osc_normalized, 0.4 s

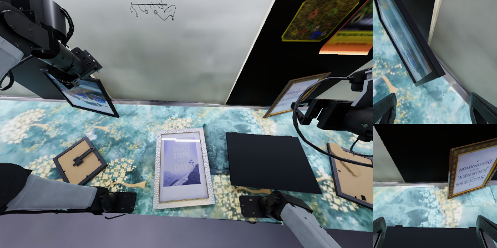R 274 -359 288, 81 -1 -59, -2 -100 -2, 98. L 413 381 275, 50 36 -79, 71 -69 14, 78. Camera 64 1 553, 48 2 -88, 2 -100 -1

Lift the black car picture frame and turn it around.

[0.000, 0.000, 0.000, 0.000, 0.000, 0.000, -1.00, 0.068, 0.013, -0.047, -0.043, 0.033, 0.186, -0.57]
